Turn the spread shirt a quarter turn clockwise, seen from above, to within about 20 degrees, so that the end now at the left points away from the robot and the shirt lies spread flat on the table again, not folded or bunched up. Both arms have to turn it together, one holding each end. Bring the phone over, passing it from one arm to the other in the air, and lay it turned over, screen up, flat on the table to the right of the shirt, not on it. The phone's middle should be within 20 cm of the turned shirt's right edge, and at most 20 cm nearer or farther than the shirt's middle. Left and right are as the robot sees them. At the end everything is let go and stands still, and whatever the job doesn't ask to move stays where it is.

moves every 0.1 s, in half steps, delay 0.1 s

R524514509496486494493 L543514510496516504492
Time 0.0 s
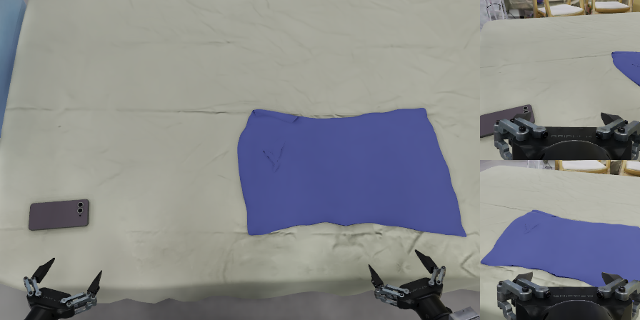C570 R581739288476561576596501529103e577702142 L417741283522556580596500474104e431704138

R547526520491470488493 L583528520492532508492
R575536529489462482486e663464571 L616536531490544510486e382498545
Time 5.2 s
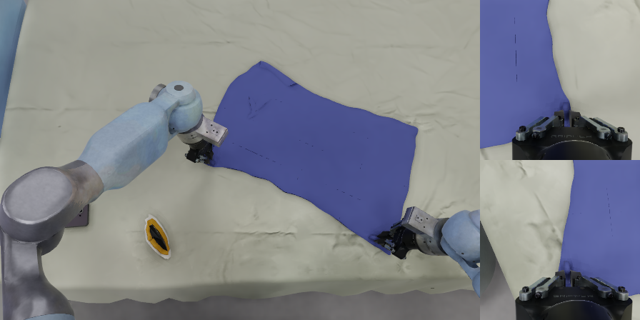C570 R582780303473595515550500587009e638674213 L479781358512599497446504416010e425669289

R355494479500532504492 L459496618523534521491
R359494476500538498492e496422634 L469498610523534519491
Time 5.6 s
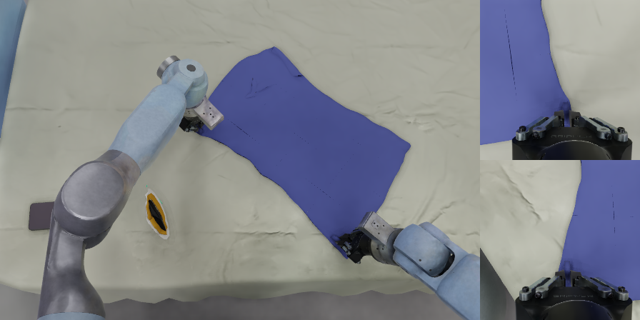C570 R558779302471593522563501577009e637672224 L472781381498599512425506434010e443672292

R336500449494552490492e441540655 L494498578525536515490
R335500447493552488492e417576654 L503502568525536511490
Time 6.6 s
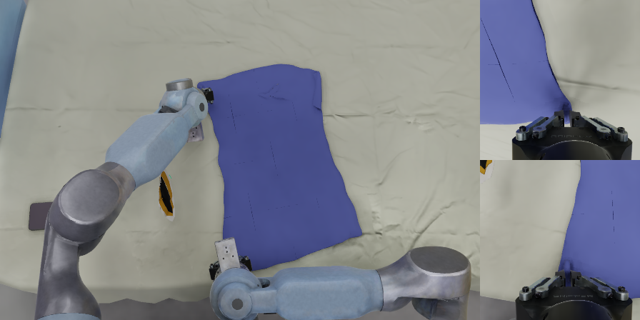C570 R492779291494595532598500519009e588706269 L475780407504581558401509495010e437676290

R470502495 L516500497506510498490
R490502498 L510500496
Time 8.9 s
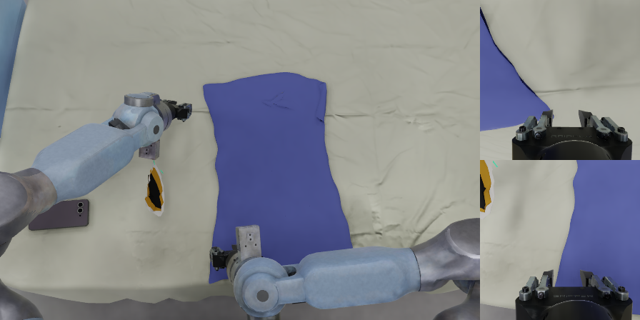C570 R493761297472589535596526513044e604684273 L462768389519581555404504527042e406658282

R552442548506508544511 L388480415496540508511
R552446550504510544516 L390480415496540508516
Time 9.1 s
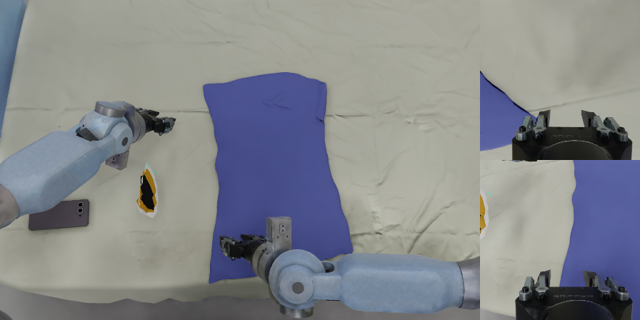C570 R498755302458583537590541512052e617679262 L452767380526583550410502543051e395654276

R554452550504510542511 L384484415496540510511
R554456554502510542515e559468395 L384488417498540510514
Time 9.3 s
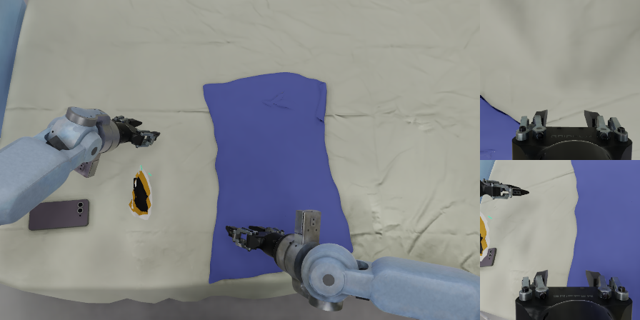C570 R502749306445574539582556510061e627674251 L442766370531584544418501557060e388650269

R558462553500510544510e544474408 L382490419498540508509e447478436
R559468555500510544514 L382496419496540508510e453488440
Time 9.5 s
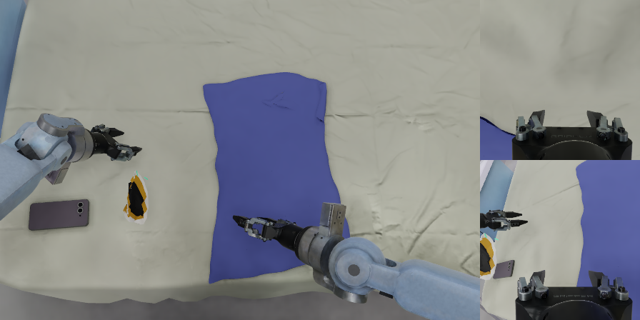C570 R506744310434564540572569509070e633671241 L432765360535586537428499569067e382647263

R561472555500510542509 L380496421498538510506
R561476555498512544513 L382498423498538510509
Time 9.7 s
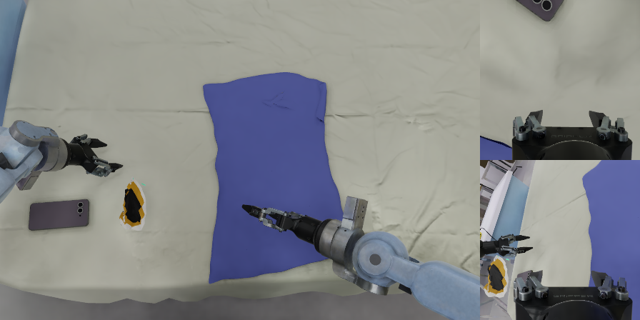C570 R510740315425551541559580507077e636669234 L421766351538588530440499580073e378646257

R561480555496512544509 L382502421498540510507
R561484555494510544512 L380506421498540510509
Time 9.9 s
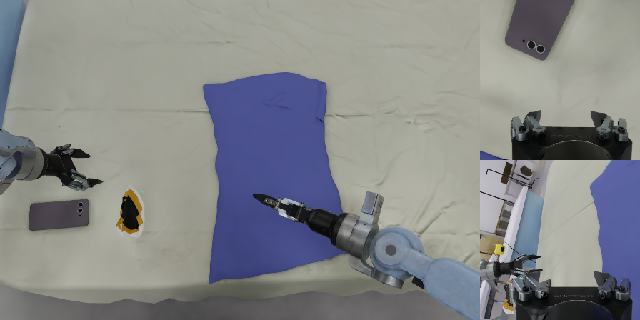C570 R515737319418538543544590505084e636668232 L411766341539589522454498589078e375644253

R561484555496510544508 L378506419498538510506
R556486551496508542511 L386506425498536510508
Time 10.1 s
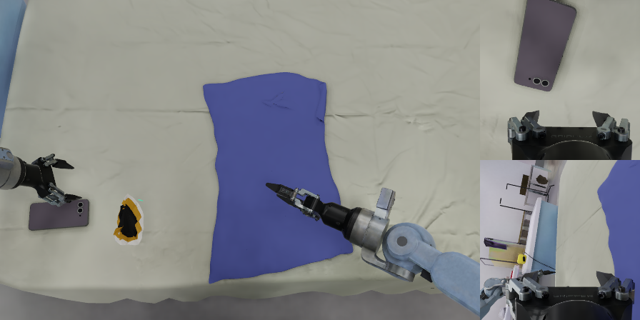C570 R520734324413523544527596502091e636669232 L400767332539591515469498595083e373644250

R552490546496508538508 L395506431498534508505
R542494540497508526508e490534502 L420504452498524506505e487514479
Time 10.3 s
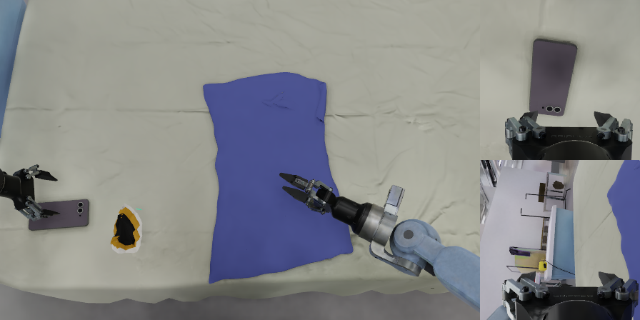C570 R524731328412510546511599500097e635672233 L390768324538592508483498599087e372644248

R529498529499506518500e492530500 L436504465500516506500e489514480
R517496517500504510500 L471500485502508502500
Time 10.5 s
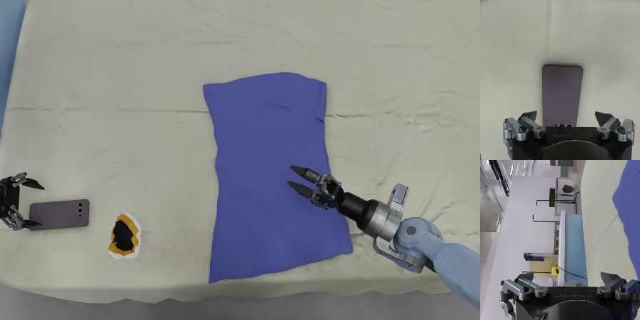C570 R527731331412502547501600498101e634675233 L382769318537593504491499600089e371645246

R508504508 L486498497
R504500506 L492498502
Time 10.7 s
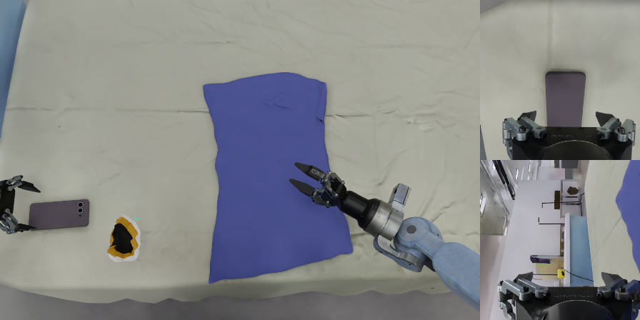C570 R529731332412500548499600498103e634676233 L380769317536593503494499600090e371646246

R504500504 L492498502
R504498504 L494498502
